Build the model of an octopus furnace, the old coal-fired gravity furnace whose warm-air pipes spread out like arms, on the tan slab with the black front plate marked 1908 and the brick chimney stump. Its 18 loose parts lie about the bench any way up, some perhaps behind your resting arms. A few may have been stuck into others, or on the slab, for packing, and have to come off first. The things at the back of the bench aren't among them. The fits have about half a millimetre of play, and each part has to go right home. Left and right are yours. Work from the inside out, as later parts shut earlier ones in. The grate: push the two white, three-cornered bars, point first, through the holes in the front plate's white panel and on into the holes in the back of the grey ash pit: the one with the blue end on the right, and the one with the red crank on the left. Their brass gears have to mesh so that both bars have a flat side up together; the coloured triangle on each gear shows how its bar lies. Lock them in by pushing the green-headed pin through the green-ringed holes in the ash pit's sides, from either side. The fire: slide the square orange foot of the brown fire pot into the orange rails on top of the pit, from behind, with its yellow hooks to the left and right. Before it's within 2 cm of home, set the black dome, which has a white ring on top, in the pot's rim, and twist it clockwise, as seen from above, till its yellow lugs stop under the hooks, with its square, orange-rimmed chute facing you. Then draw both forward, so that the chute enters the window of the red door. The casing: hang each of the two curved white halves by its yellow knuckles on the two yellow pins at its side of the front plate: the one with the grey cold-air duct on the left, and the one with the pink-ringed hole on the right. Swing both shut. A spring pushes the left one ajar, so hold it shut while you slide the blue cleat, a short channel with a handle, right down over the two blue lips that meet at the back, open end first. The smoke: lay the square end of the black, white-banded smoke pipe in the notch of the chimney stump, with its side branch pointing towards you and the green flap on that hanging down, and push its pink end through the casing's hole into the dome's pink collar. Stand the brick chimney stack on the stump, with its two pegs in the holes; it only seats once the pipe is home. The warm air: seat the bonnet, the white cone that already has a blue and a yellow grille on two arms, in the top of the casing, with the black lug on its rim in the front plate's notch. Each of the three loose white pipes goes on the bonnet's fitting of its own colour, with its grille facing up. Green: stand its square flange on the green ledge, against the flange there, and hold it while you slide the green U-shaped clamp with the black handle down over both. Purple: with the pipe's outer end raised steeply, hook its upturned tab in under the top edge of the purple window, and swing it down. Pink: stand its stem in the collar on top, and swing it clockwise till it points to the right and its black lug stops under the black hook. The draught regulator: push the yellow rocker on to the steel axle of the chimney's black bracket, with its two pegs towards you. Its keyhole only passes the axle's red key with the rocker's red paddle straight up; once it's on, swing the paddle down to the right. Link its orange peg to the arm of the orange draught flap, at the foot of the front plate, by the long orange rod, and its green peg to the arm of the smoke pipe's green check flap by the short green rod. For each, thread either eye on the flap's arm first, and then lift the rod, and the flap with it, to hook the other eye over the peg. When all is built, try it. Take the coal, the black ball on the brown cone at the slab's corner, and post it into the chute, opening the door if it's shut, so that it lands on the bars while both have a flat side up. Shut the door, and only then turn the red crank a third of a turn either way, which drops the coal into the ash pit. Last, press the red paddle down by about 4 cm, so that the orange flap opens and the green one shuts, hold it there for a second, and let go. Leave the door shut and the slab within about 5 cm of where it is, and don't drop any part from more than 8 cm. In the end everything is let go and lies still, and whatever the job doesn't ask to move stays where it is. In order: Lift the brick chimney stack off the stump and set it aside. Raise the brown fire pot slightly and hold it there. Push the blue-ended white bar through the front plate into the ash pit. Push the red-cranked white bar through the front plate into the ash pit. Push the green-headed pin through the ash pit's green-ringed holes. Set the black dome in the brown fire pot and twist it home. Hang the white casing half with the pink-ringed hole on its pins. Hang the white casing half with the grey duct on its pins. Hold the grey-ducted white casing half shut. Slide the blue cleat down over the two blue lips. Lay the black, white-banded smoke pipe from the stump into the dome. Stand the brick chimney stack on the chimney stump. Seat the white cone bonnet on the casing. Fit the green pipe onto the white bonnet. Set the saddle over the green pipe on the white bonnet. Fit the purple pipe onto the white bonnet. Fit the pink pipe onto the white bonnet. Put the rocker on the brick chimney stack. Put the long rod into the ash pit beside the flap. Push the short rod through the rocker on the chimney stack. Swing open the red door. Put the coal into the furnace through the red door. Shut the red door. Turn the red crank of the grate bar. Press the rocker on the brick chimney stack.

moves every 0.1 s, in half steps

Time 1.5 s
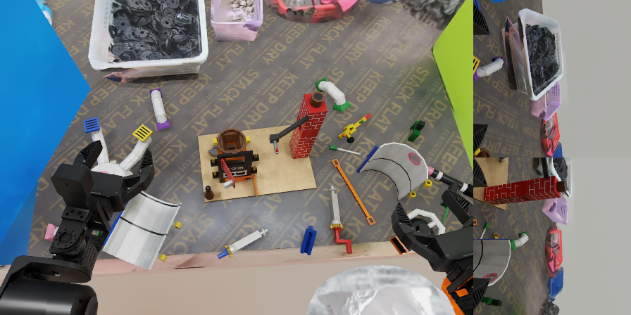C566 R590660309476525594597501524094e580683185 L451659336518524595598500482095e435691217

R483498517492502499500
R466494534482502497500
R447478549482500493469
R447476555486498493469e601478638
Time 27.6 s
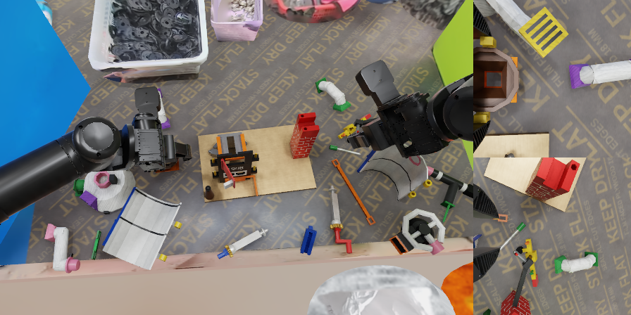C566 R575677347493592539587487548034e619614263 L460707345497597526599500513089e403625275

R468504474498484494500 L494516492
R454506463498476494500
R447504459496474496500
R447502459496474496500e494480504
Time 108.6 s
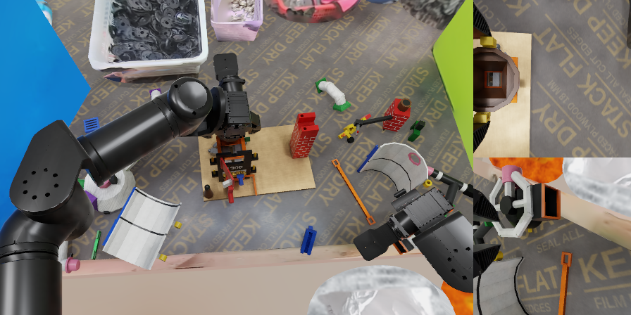C566 R606694306543587524451500587026e635614232 L501696359497596526599500512089e441623289

L503500486
L501500490
L502500496
hold
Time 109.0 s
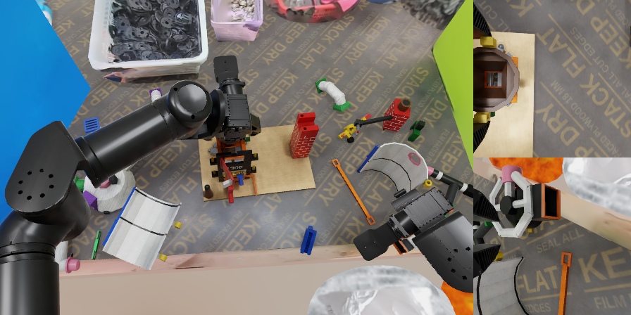C566 R606694306543587524451500587026e635614232 L501696357497597526599500512089e439623289

hold
hold
L500500498502500498514
L500500498502500500506
L500500500500500500505
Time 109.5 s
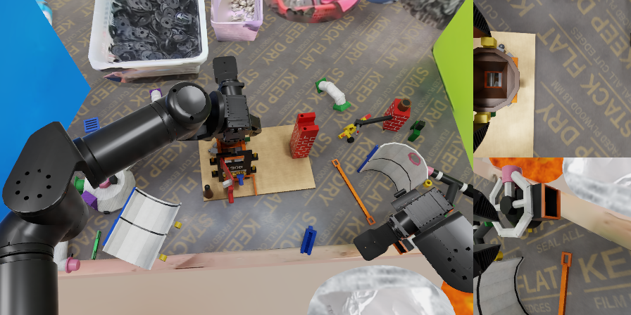C566 R606694306543587524451500587026e635614232 L501696357497596526599500512092e439623289

hold
hold
hold
hold
L500490498
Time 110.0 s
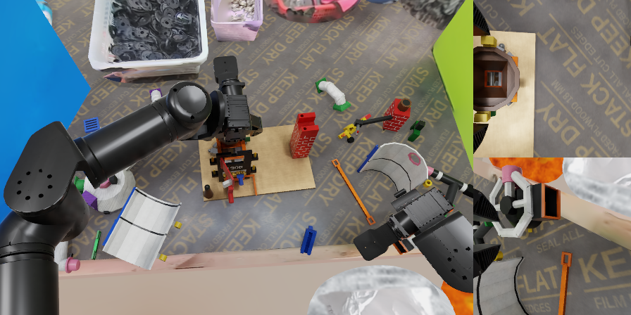C566 R606694306543587524451500587026e635614232 L502696357497597526599500512094e439623289

L500480494
L501460490
L501446486
L503462492
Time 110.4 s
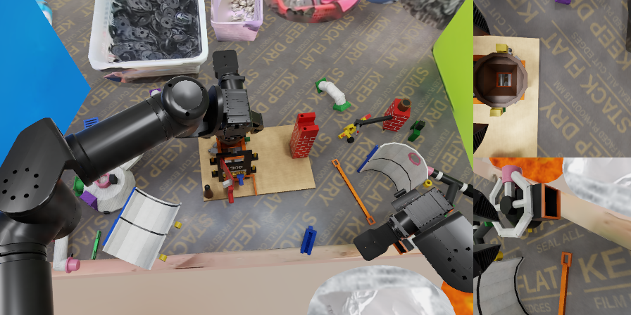C566 R606694306543587524451500587026e635614232 L501689355497597526599500512094e437620289

L502486498
hold
hold
R504508502
R508516505
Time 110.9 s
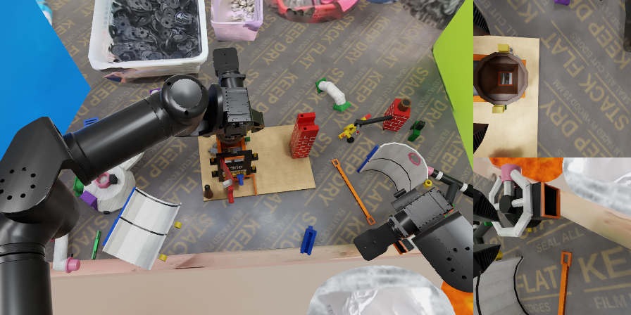C566 R606695306543587525450500587026e635614232 L502687355497596526599499512094e436619289

R514526505498502500500
R514528505
R512524505
R508514501
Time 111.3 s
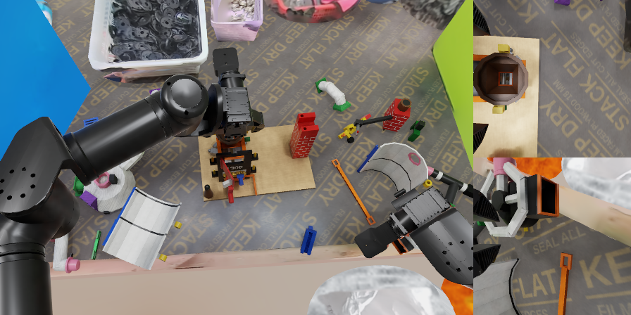C566 R608699308543587524451500587026e634614234 L502687355497596526599499512094e436619289

R508512501
R506512502
R506512502498500500500
R506512502
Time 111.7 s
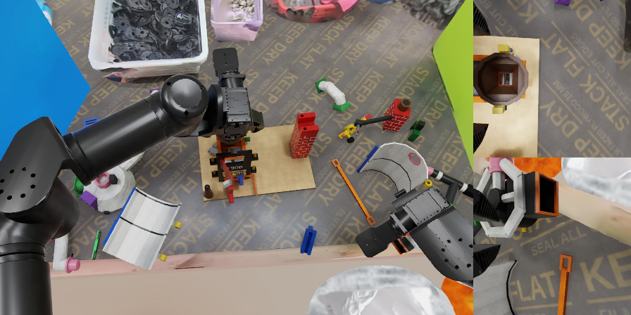C566 R609701308543587524451500587026e634614234 L502687355497596526599500512094e436620289

R506512502
R506512500
R506510502
R504506500498500500473
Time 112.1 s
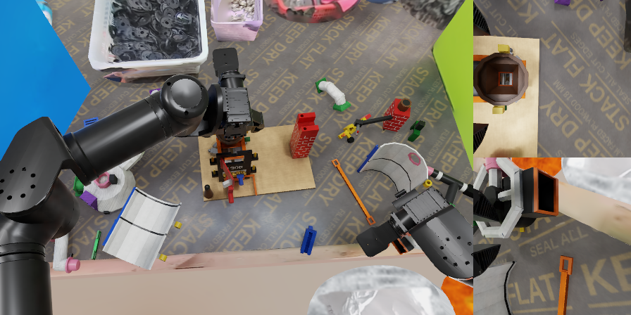C566 R610703309543587524451500587026e634614235 L502687355497596526599500512094e436620289

R502502500498500500473
R500500500500500500481
R500500500500500500487
R500500500500500500487
R500500500500500500487
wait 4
R498474500 L487482487501502492500
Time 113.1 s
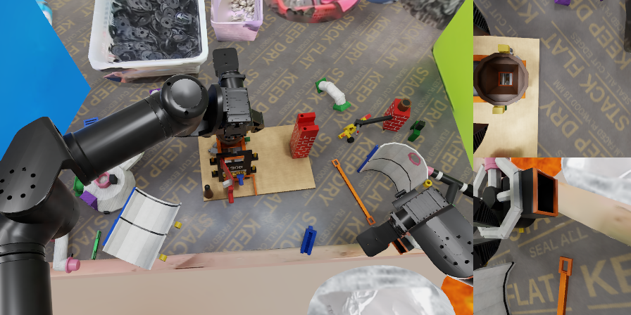C566 R610703308543587523451502587013e634614234 L501687354498596526599499512094e433619288

R496448502500496500490 L472466474503504484500
R481410515502486502490 L453442457504508472500
R469390520504478502490 L448428441506512464500
R446392531506470500490 L436426436508512461500
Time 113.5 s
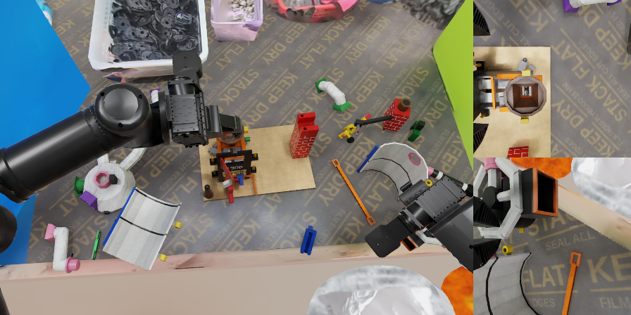C566 R606687309540588527441502581013e635613229 L491676345519594528597478506094e411619280

R428408537504464500490 L438432432508512463500
R424436535504466500490 L444448439508510469500
R432458534504474500490 L453458451508508475500
R432472528502476500490 L457464453507508480500
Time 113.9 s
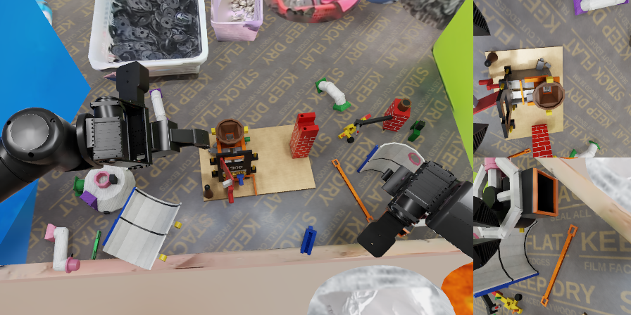C566 R591677315533588535425501566013e633607235 L480666333540586531591458498094e391619264

R457478521502484500490e490488527 L470474472505506488500
R457480521502484500490e490492527 L470474472505506488500
R445480523500480500490 L464470462507508484500
R432474528502474500490 L449466457507506482500
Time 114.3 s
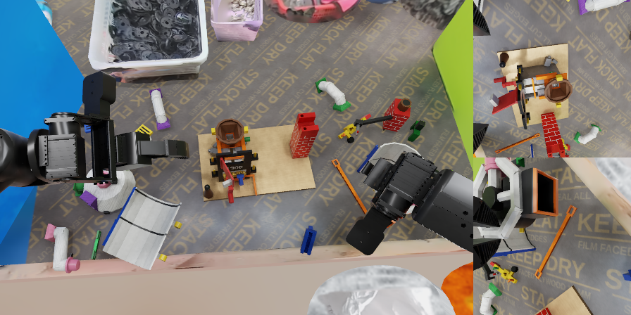C566 R580673319527588540417501555013e630604242 L473661326551580531585449492094e382618252

R457482521502484500490 L468476472505504488500
R457482521502484500490 L468478472505504490500
R445478525502480500490 L461474460507508488500
R434472530502476500490 L447468457507506486500
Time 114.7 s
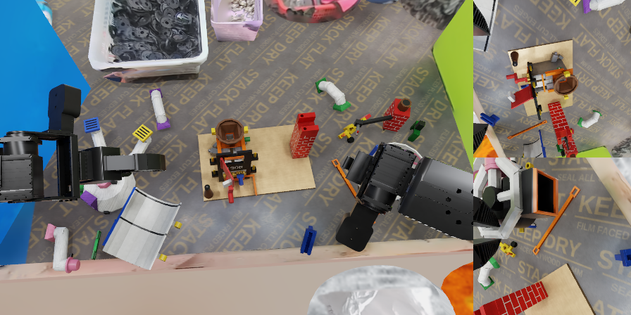C566 R570670323521588543410501543013e626599249 L465656318560574532580441486094e376617239

R457478521502486500490 L468478472505504492500
R457478523502486500490 L466480472504504494500
R443478526502480500490 L461476458505508490500
R432472530502476500490e468490540 L445470459507508488500
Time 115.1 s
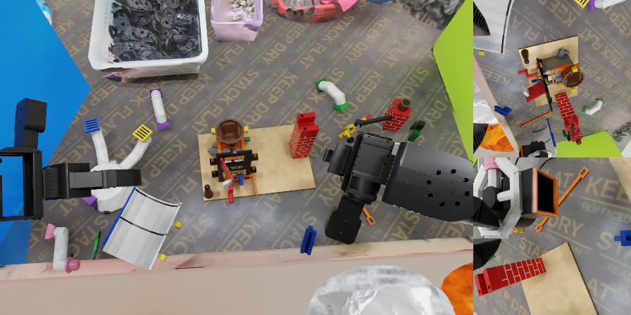C566 R561667327517588545405501533013e622595254 L459652311566569531575437482094e373616229

R457480521502484500490e482500525 L464480474504504494500
R455484521502484500490 L462482476502502496500
R441482524502480500490 L457480461502508494500
R430478528502476500490 L443476457503506492500
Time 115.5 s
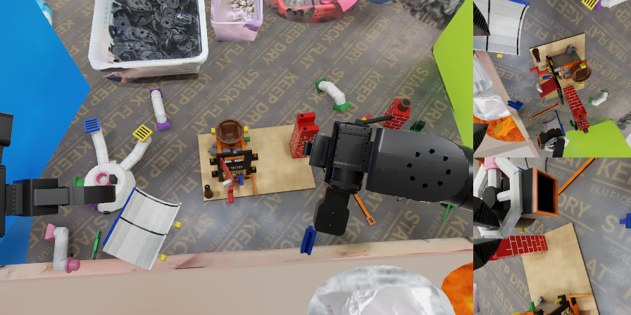C566 R548664332509587548401501517013e616593261 L450648302571564527570432477094e372615219

R457484521500484500490 L462482474504504496500
R457486521500486500490 L462490474502504498500
R443484526502480500490 L455490461500506494500
R428480529502476500490e458498537 L441490456500504494500e501486454
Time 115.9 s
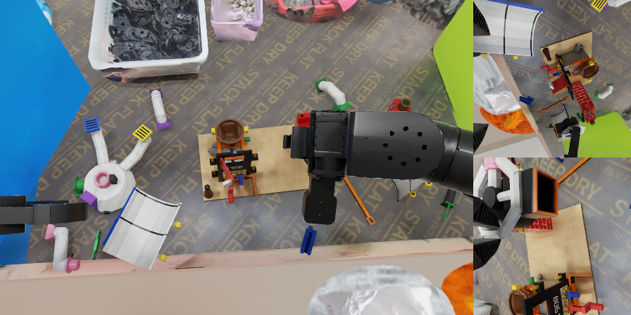C566 R537661336503587549400502503013e609590267 L442646294575561524566430474094e372614212

R455486521502484500490e475506524 L460494472e502486470
R453486521500484502490 L483498491
R443484524500480502490
R430480528502476502490
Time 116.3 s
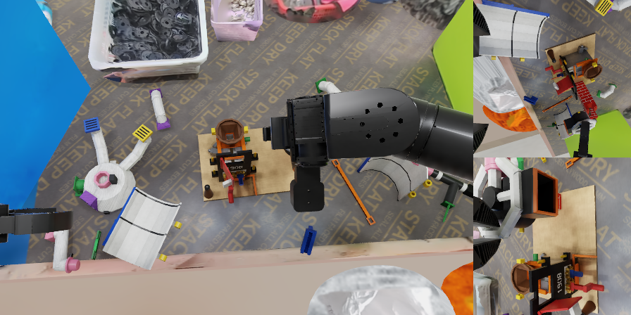C566 R526659340495587548401501489013e601590272 L438646292575561524566429474094e372613209

R455486521502486500490
R455486521502486500490
R443484526500480500490
R430480528502476500490
